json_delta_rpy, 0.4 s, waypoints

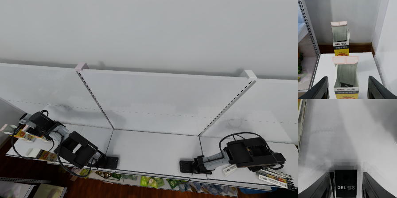R 49 -651 23, 11 -25 -96, -92 -38 -1, 38. L 131 707 254, 8 96 -28, 100 -9 -1, 45. Camera -121 -12 882, 62 3 -78, 5 -100 0

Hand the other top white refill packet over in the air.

{"right": {"position": {"x": 0.0, "y": 0.1, "z": -0.1}, "grip": 0.39}, "left": {"position": {"x": 0.1, "y": -15.8, "z": 4.6}, "rotation": {"roll": -0.2, "pitch": -0.5, "yaw": 0.9}}}
